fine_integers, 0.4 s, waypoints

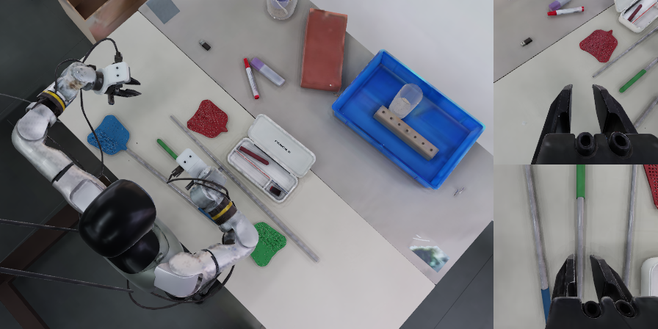R 221 25 40, 1 34 -94, 100 -5 0, 16. L 282 294 145, 55 -47 -69, -67 -75 -2, 22. Camera 65 -269 1431, 19 16 -97, 65 -76 1
22133,2516,3994,-20886,-19764,-3641,1636,28213,29354,14486,24895,-9629,10831,2239

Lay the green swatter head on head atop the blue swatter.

22147,1597,4157,-22066,-20531,-1754,1714,28938,32130,15588,25354,-7643,11720,2362
